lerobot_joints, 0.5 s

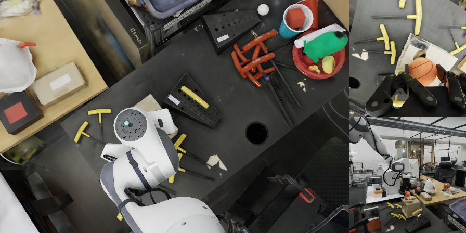R joints 45 46 -37 -111 40 143 57, 598 78 204, 0 -4 -100, 97 25 -1, 59. Camera 474 108 1387, 8 -11 -99, -74 -67 1
{"j1.pos": 44.5, "j2.pos": 45.8, "j3.pos": -36.6, "j4.pos": -111.2, "j5.pos": 39.7, "j6.pos": 143.3, "j7.pos": 57.3, "grip.pos": 67}

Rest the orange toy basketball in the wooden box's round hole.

{"j1.pos": 42.4, "j2.pos": 45.0, "j3.pos": -34.5, "j4.pos": -110.8, "j5.pos": 40.6, "j6.pos": 143.4, "j7.pos": 55.1, "grip.pos": 22}
